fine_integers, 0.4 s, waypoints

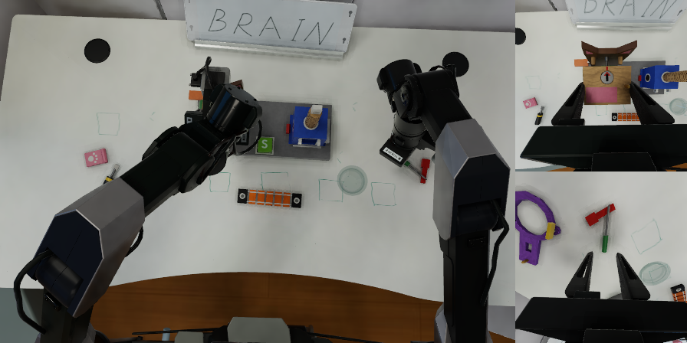R 401 -278 47, -15 -21 -97, -79 61 -1, 44. L 433 86 160, 57 -2 -82, -3 -100 1, 76. Camera 195 14 951, 17 1 -99, 3 -100 0
40082,-27763,4705,12742,-26096,1785,4402,43302,8554,15978,29805,-442,9399,7589

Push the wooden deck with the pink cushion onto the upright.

40079,-27797,4716,12836,-26066,1722,4507,44207,8465,15959,29960,-648,9271,3445
